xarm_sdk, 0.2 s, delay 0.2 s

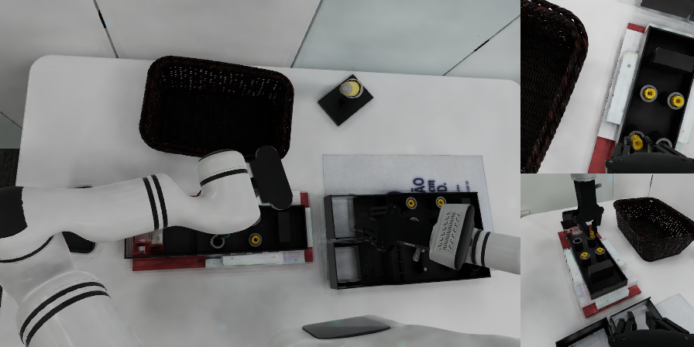R 216 -101 109, 28 65 -71, 92 -39 0, 15. L 236 182 85, 0 0 -100, -96 -28 0, 15. Camera 148 208 858, 22 -14 -97, -4 -99 14
right.set_servo_cartesian([215.9, -101.1, 109.1, 179.9, -44.7, 66.9])
right.set_gripper_position(211)
left.set_servo_cartesian([235.7, 182.1, 84.8, -179.8, 0.0, -74.0])
left.set_gripper_position(206)

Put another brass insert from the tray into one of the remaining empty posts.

right.set_servo_cartesian([215.9, -101.1, 109.1, 179.8, -44.7, 66.9])
right.set_gripper_position(224)
left.set_servo_cartesian([234.1, 181.9, 76.8, -180.0, -0.2, -74.1])
left.set_gripper_position(0)
